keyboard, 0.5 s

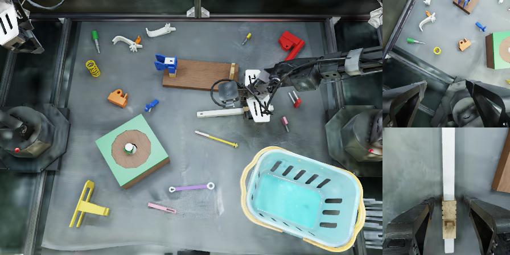R 143 845 340, -25 97 -1, -10 -2 100, 38. L -361 580 410, 23 97 11, 46 -1 -89, 61. Camera 862, -2 95 32, 100 2 0

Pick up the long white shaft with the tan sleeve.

R> a2 f1 x6
